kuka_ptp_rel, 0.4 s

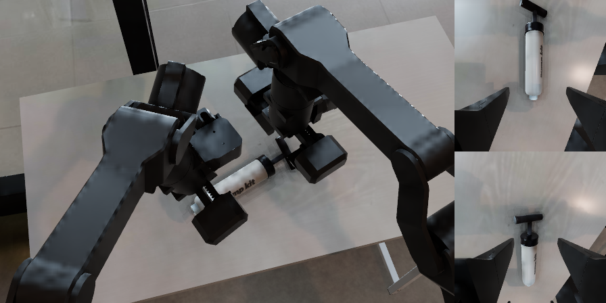R joints 21 133 123 -81 1 87, 419 -90 83, -1 -1 -100, -91 -41 1, 60. L joints -25 112 89 -52 13 39, 371 36 83, 12 -30 -94, -91 -41 1, 77. Camera 82 57 759, 45 -8 -89, -18 -98 0

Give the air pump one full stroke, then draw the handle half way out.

R: PTP_REL {A1 -0.12, A2 0.79, A3 0.30, A4 0.05, A5 -0.14, A6 0.76}
R: GRIP(59.8)
L: PTP_REL {A1 0.25, A2 0.74, A3 -0.01, A4 0.31, A5 0.72, A6 0.88}
L: GRIP(76.6)
